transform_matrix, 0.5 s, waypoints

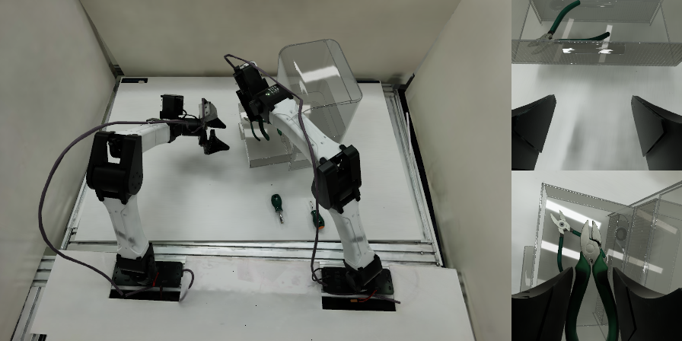R 489 -16 181, 72 6 -70, 34 -90 28, 44. L 444 110 96, 20 -93 -31, -98 -22 2, 87. Camera -130 -24 913, 47 2 -88, 3 -100 -1
right matrix: 0.608 0.344 0.715 0.489 0.439 -0.896 0.057 -0.016 0.661 0.279 -0.696 0.181; gripper: 0.044
left matrix: 0.089 -0.976 0.200 0.444 -0.302 -0.218 -0.928 0.110 0.949 0.022 -0.314 0.096; gripper: 0.087

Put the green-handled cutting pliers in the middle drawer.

right matrix: 0.611 0.349 0.710 0.488 0.447 -0.893 0.054 -0.014 0.653 0.285 -0.702 0.176; gripper: 0.033
left matrix: 0.089 -0.976 0.200 0.443 -0.302 -0.218 -0.928 0.110 0.949 0.023 -0.314 0.096; gripper: 0.088
